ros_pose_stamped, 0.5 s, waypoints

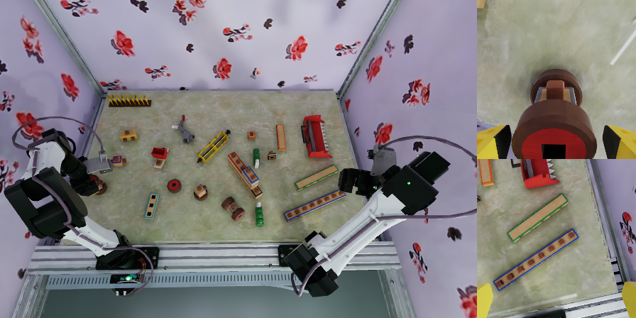R 151 -410 280, 51 -9 -85, -19 -98 0, 93. L 252 460 71, 2 0 -100, -86 -50 -1, 67. Camera -121 -44 912, 48 -3 -88, -2 -100 2
right_pose: {position: {x: 0.1507, y: -0.4100, z: 0.2803}, orientation: {x: 0.958, y: -0.092, z: 0.271, w: 0.023}}
right_gripper: {position: 0.0930}
left_pose: {position: {x: 0.2516, y: 0.4599, z: 0.0705}, orientation: {x: -0.867, y: 0.499, z: -0.007, w: 0.004}}
left_gripper: {position: 0.0671}

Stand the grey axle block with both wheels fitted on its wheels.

right_pose: {position: {x: 0.1508, y: -0.4099, z: 0.2801}, orientation: {x: 0.958, y: -0.092, z: 0.270, w: 0.024}}
left_pose: {position: {x: 0.2504, y: 0.4505, z: 0.1099}, orientation: {x: -0.872, y: 0.483, z: 0.078, w: 0.009}}
left_gripper: {position: 0.0768}
